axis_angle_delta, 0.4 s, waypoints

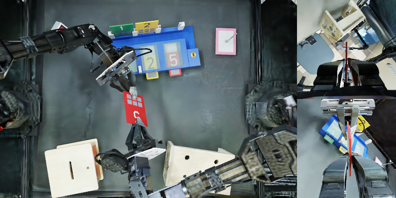R -35 19 208, 89 14 -43, 41 -66 63, 3. L 40 34 176, -80 -59 -13, 40 -67 63, 2. Camera -1 1 853, 5 -2 -100, 0 -100 2

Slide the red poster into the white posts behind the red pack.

right position: 0.0 0.0 -0.1; rotation: -0.96 -0.02 -0.28 0.2; gripper: 0.0
left position: -0.1 0.0 0.0; gripper: 2.8
